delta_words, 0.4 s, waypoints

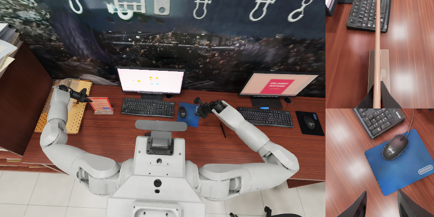R 269 1112 619, -44 85 29, 59 3 81, 39. L -523 1167 739, 74 67 2, 2 1 -100, 5. Camera 1331, 2 86 50, 100 -2 0

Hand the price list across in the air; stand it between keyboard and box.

R right 28 down 14 near 4 cw 5 open 1 L right 1 down 3 near 2 tipaway 0 open 39
